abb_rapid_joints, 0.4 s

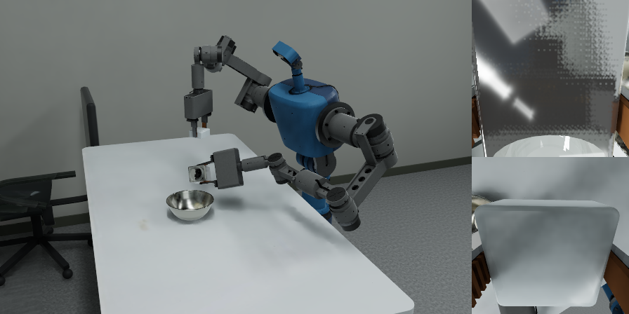R joints 49 91 -53 -63 -108 -64, 444 -154 260, 0 0 -100, -84 -54 0, 59. L joints 13 77 -101 6 44 40, 481 -59 127, 66 -69 -31, 9 47 -88, 60. Base. Head -14 45. Camera 1197 1521 826, -45 -83 -34, -88 48 0
T_ROB_R: MoveAbsJ [49.0,91.2,-53.2,-62.9,-107.8,-64.1], vmax, fine, tool0;
T_ROB_R: g_MoveTo 59.2;
T_ROB_L: MoveAbsJ [13.3,76.6,-100.8,5.8,43.9,40.4], vmax, fine, tool0;
T_ROB_L: g_MoveTo 59.9;
Set_base [0.0,0.0,0.0];
Set_head [-13.9,45.0];

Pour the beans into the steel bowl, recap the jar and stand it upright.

T_ROB_R: g_MoveTo 17.6;
T_ROB_L: MoveAbsJ [16.2,77.4,-97.8,13.5,41.2,20.1], vmax, fine, tool0;
T_ROB_L: g_MoveTo 18.2;
Set_head [-13.8,45.0];
